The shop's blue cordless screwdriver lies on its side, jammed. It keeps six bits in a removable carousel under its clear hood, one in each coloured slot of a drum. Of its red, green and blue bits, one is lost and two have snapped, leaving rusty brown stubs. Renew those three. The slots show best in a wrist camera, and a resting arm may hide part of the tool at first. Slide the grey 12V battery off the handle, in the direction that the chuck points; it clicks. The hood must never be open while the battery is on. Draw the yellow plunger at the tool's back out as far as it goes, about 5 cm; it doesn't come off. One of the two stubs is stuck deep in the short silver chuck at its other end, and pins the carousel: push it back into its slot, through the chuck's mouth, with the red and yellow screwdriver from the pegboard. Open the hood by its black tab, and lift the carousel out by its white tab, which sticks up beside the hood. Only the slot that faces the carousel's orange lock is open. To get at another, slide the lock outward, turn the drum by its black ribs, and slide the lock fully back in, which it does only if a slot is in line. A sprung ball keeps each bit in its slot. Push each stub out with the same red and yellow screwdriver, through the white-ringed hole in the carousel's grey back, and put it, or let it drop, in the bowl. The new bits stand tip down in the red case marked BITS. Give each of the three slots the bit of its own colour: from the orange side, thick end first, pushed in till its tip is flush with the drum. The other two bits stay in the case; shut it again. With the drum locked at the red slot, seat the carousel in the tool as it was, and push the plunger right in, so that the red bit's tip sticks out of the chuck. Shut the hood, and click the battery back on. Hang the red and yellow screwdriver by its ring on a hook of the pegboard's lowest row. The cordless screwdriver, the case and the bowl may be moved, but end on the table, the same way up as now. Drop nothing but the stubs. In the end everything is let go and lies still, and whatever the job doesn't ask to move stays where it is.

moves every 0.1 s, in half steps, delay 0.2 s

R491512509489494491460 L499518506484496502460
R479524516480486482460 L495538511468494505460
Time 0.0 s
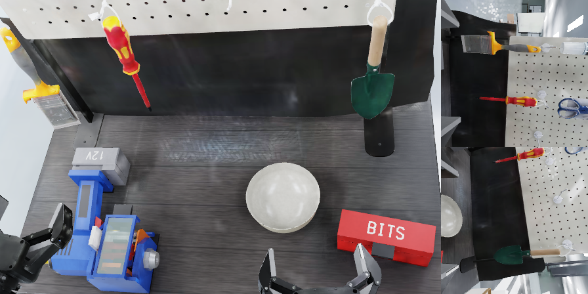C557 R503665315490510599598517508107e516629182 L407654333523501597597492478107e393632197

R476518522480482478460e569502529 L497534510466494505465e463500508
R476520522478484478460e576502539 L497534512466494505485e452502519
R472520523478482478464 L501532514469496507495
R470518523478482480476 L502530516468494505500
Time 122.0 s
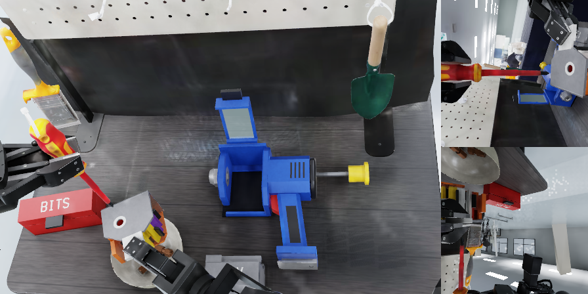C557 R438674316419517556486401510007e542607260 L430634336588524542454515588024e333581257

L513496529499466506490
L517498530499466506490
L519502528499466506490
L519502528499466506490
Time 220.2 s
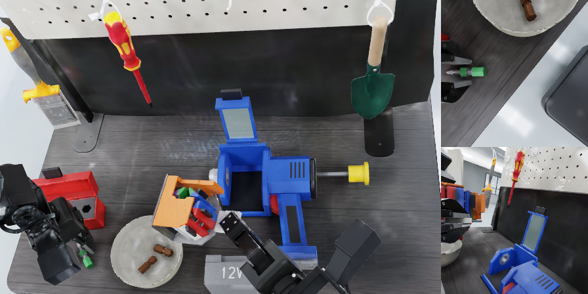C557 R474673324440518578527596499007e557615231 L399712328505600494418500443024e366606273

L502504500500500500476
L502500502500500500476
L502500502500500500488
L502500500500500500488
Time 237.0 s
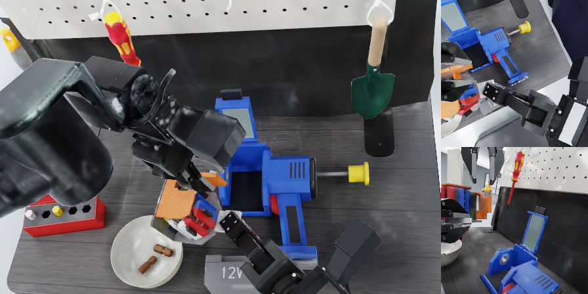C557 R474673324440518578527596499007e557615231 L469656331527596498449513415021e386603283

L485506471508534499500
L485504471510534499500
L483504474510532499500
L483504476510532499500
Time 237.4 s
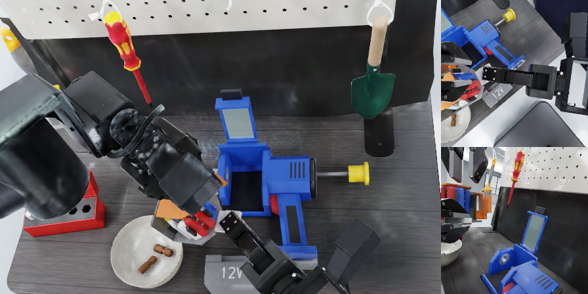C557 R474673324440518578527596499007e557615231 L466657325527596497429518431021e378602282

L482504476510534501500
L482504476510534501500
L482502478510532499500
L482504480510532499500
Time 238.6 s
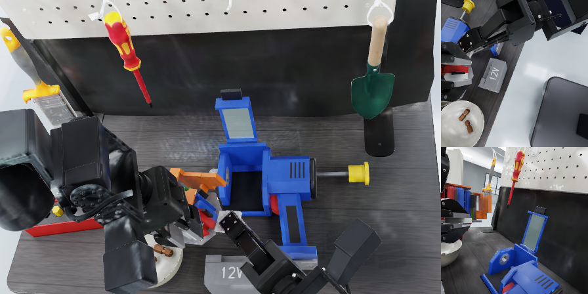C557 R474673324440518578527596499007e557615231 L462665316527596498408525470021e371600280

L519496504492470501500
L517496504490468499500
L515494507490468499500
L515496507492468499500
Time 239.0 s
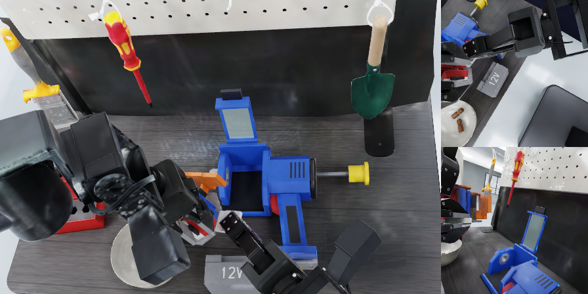C557 R474673324440518578527596499007e557615231 L465665318526596498416522450021e374603280

L515496509492468499500
L513496509492468499500
L513496511492468499500
L511496511490468499500
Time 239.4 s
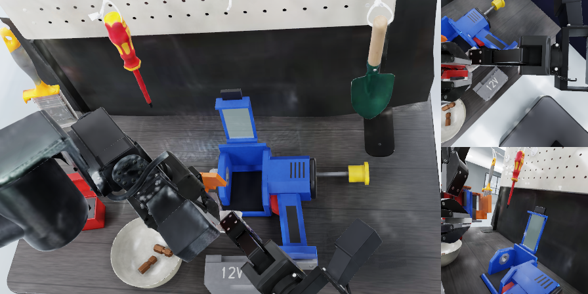C557 R474673324440518578527596499007e557615231 L467664320526596498431517429021e378606279

L511496511490468499500
L509496513492468499500e529518491
L509498513492468499500
L507500513490466499500
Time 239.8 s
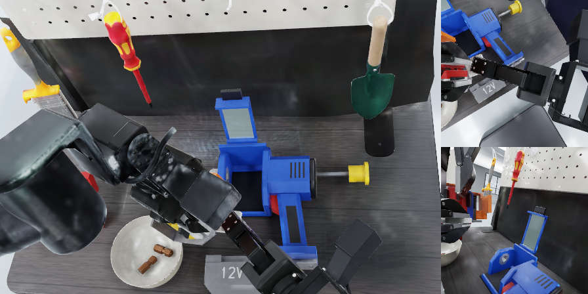C557 R474673324440518578527596499007e557615231 L469663322526596498450512414021e383608278

L505498514492466501500
L505498512494474501500
L505498510494480499500
L503498506498490498500
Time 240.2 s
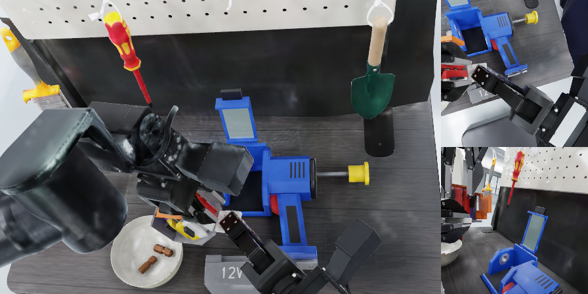C557 R474673324440518578527596499007e557615231 L469663325527596498471506404021e388610278

hold
L494474499
L486448499
L488460499506512499500
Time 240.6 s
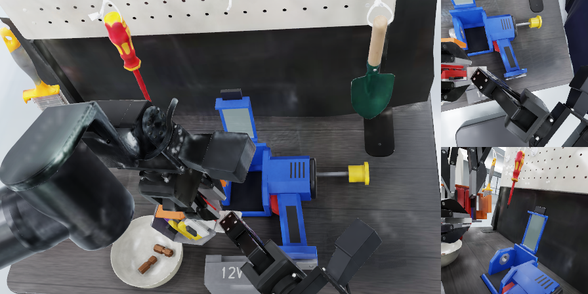C557 R474673324440518578527596499007e557615231 L469662325527596497476504403021e389610278

L493486495510526499500
L495500492506520501500e477488506
L498500496502506500500e489488507
hold
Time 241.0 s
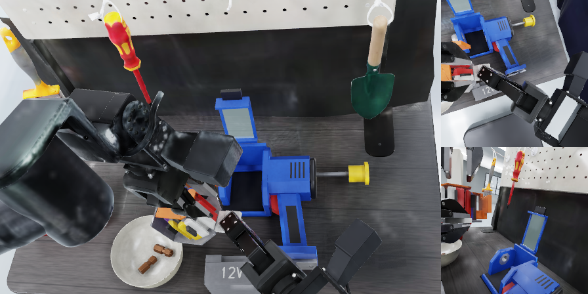C557 R474673324440518578527596499007e557615231 L467657323527596498464508407021e385608279

hold
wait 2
L497500494504514500500
L495502488508528499500
L491502487510534501500
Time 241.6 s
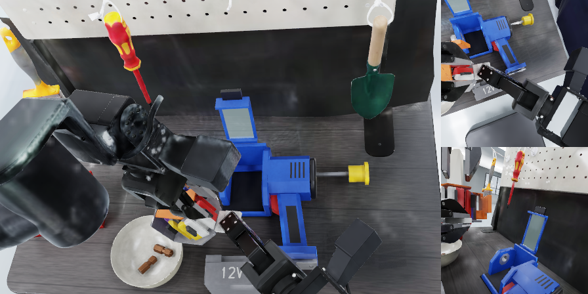C557 R474673324440518578527596499007e557615231 L468657323527596498460510409021e383607280

L491502487510534501500
L491502489510532499500
L489504489508532499500
L489502489508534501500
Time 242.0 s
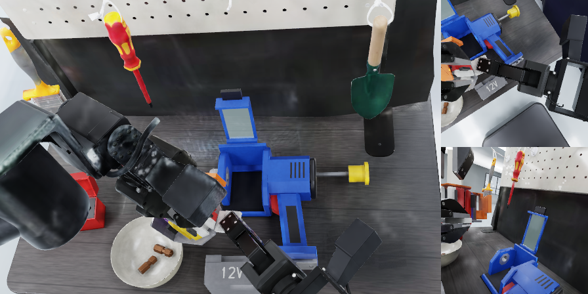C557 R474673324440518578527596499007e557615231 L466657320527596498439516423021e377605280

L489502491510534501500
L487504491510532499500
L483506492510532499500
L483504492508532501500
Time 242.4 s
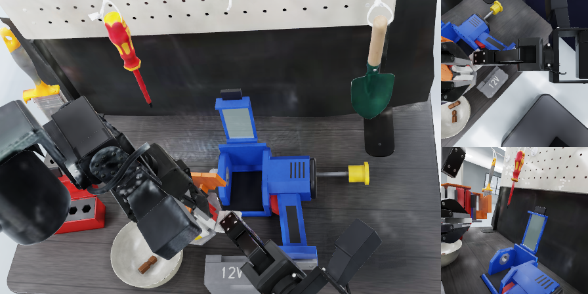C557 R474673324440518578527596499007e557615231 L464658317527596498421521442021e373602280

L483504494508532501500
L485504495510532499500
L482506498510532501500
L492516501506518501500
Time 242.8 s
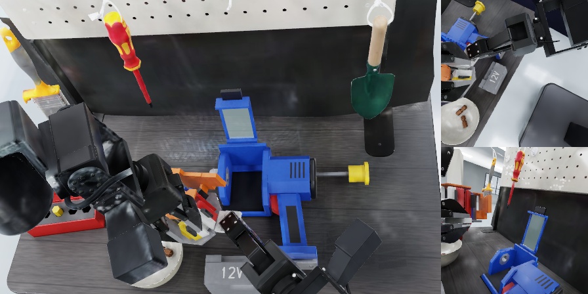C557 R474673324440518578527596499007e557615231 L461658315528596497410525465021e369600280

L502526504
L508534499
L510536495
L516518500498494500500
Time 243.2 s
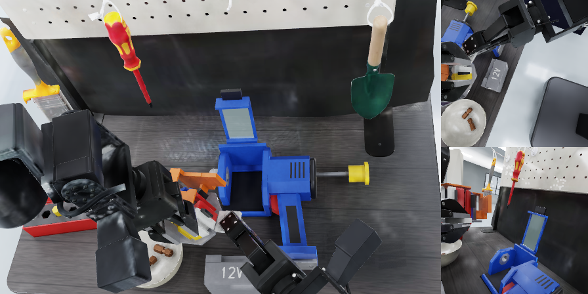C557 R474673324440518578527596499007e557615231 L461663316527596498407526472021e369599281

L522502504496486500500
L521496506492476501500
L517498504490470499500
L517496504490468499500e517528486
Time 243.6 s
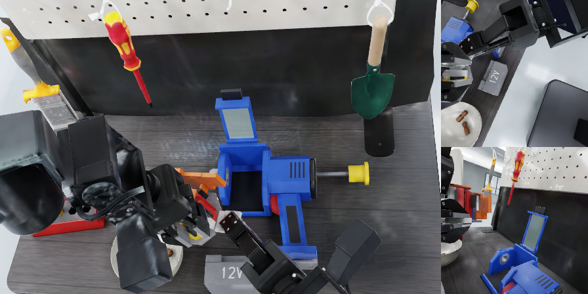C557 R474673324440518578527596499007e557615231 L464665317526596498411524461021e373602280

L515496507490468501500e521528486
L517496508492468499500
L515496509492468499500
L513496509492468499500
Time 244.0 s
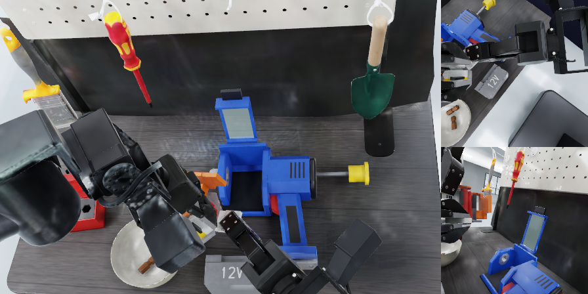C557 R474673324440518578527596499007e557615231 L466664319526596498423520439022e376606279

L511496509492468499500
L511498511490468499500
L511498511490468501500
L509498513492466501500
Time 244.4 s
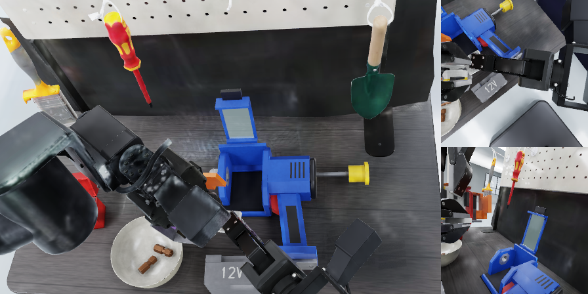C557 R474673324440518578527596499007e557615231 L468664321527596498440515421022e381609278

L509498513492466499500
L507498513492468499500
L505498514490468501500
L505498512492474501500
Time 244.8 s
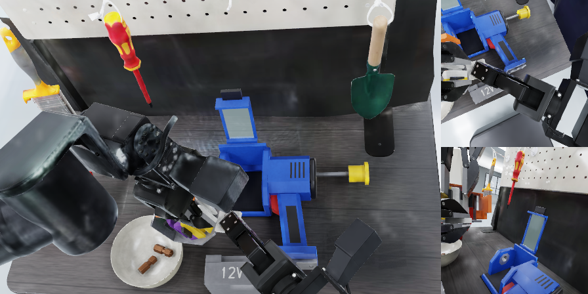C557 R474673324440518578527596499007e557615231 L469663324527596498462509408022e386610277

L505498510496480498500
L503498506498490498500
hold
L494474501
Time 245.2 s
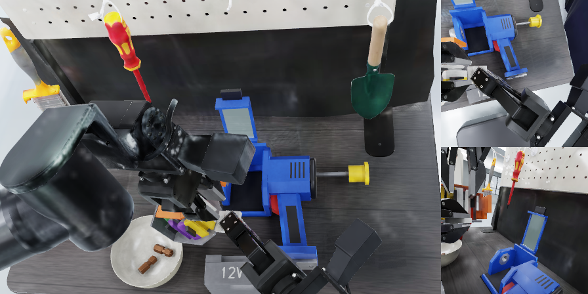C557 R474673324440518578527596499007e557615231 L470663325527596498476505403022e389611278

L486448497
L494458521
L506484538e508474521
L510496535e514476521
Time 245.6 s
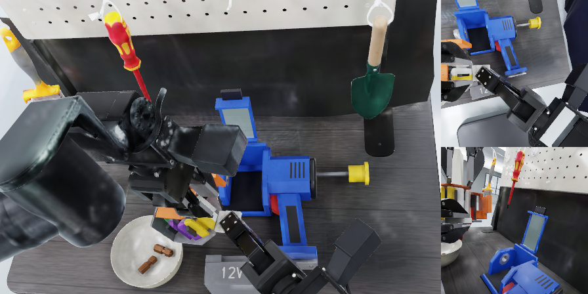C557 R474673324440518578527596499007e557615231 L468657326527596498476505403022e389609279

L504496522
L505498514
L506500516
L506498518
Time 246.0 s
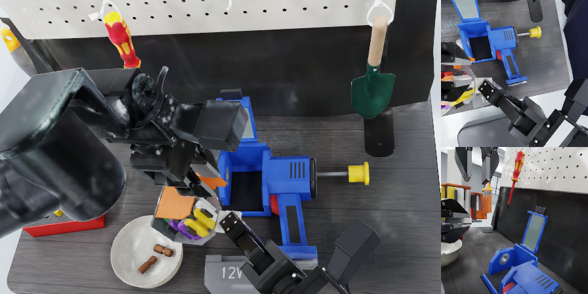C557 R474673324440518578527596499007e557615231 L469657331527596498476505403022e390606282

L506496516
L508496515
L506496516
L505496514
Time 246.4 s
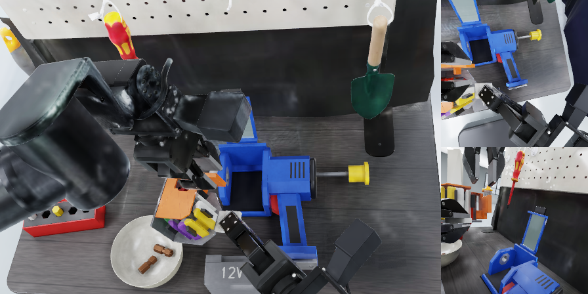C557 R474673324440518578527596499007e557615231 L470656334527596498476505403022e392605283

L505498508e503486510
L504498504e499488508
L496498504
hold
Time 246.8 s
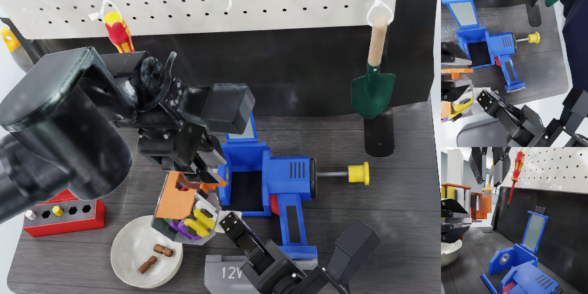C557 R474673324440518578527596499007e557615231 L471656336528596498476505403022e393603284

hold
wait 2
L504516500
L510532499
L514540495
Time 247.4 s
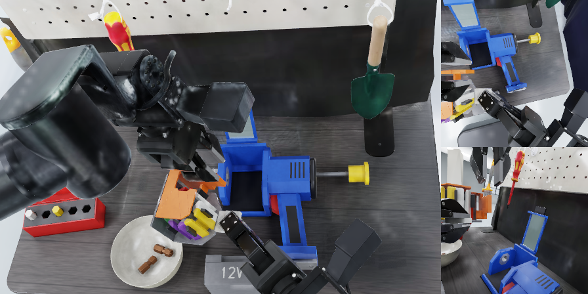C557 R474673324440518578527596499007e557615231 L470657337527596499476506403022e393603284

L514540495
L505526485
L499512474
L495504472
